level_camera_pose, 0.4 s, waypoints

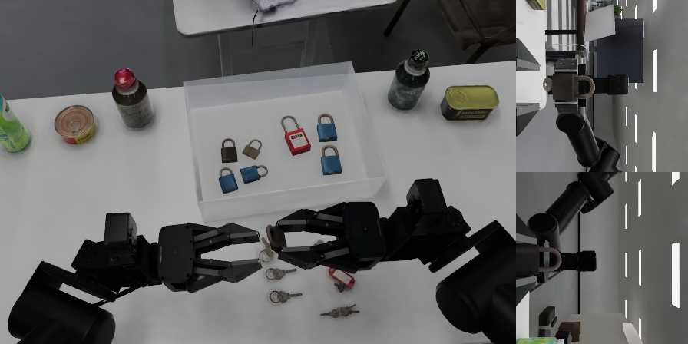R 40 635 248, -99 -13 -9, -9 -1 100, 31. L -11 669 245, 99 -11 7, 7 2 -100, 33. Camera 870, 0 88 48, 100 0 0
R510659312401487491491499600031 L497667311599489507507502400033

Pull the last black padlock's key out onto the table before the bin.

R509659312404473492492500600019 L502668312596473507507500400034
